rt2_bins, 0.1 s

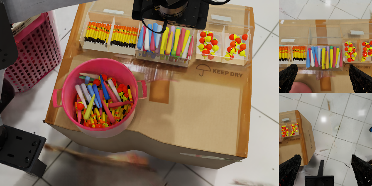R 273 -362 298, 45 -2 -89, -3 -100 1, 94. L 332 13 147, 45 8 -89, 12 -99 -2, 93. Camera -92 -57 720, 38 12 -92, 30 -95 0

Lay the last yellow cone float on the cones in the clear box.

1 128 128 128 128 128 128 0 128 128 128 128 128 128 1
